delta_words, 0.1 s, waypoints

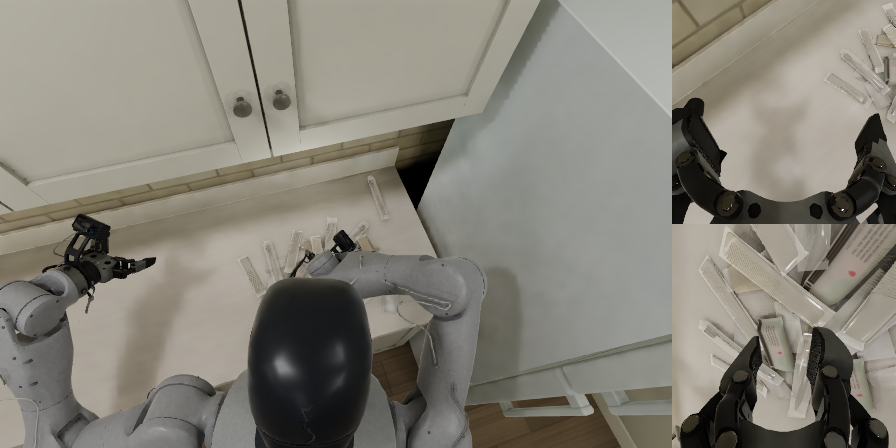R -30 1047 404, -13 89 43, 65 40 -64, 43. L -478 811 354, 32 58 75, 92 -2 -39, 121. Camera 1120, 2 88 47, 100 -2 0

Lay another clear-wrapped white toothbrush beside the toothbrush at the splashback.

R right 38 down 16 near 76 tipnear 7 cw 3 tipright 10 open 1
